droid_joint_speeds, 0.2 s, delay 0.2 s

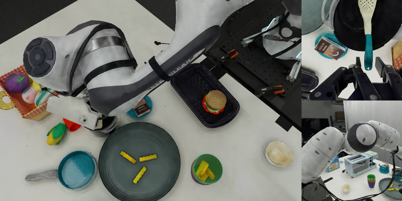R joints 4 52 -28 -72 9 106 132, 639 -235 114, -31 -15 -94, 45 -89 -1, 33. Camera 764 124 756, -30 -34 -89, -76 65 1

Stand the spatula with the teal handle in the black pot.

[0.00, -0.01, 0.00, -0.01, 0.00, 0.00, 0.00, 0.62]
